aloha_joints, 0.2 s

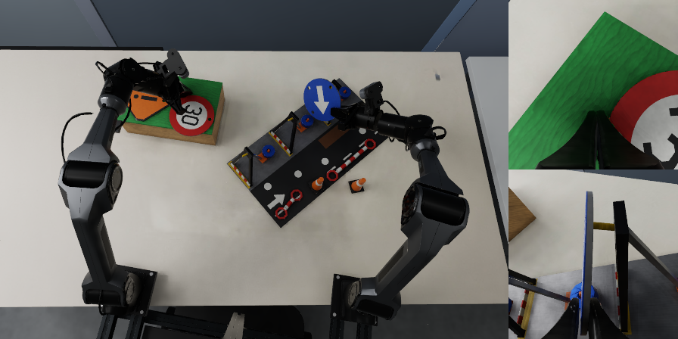R joints -11 123 -82 67 55 -84, 499 -239 109, 45 73 -52, 61 -67 -42, 5. L joints 5 133 -112 -33 61 72, 534 183 116, 30 -49 -82, -87 -49 -2, 0. Camera 43 -14 970, 30 0 -95, 4 -100 1
[0.083, 2.315, -1.959, -0.581, 1.064, 1.255, 0.00, -0.189, 2.144, -1.427, 1.165, 0.957, -1.462, 0.05]

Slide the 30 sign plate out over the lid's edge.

[0.051, 2.304, -1.956, -0.528, 1.082, 1.191, 0.00, -0.183, 2.134, -1.413, 1.165, 0.883, -1.528, 0.00]
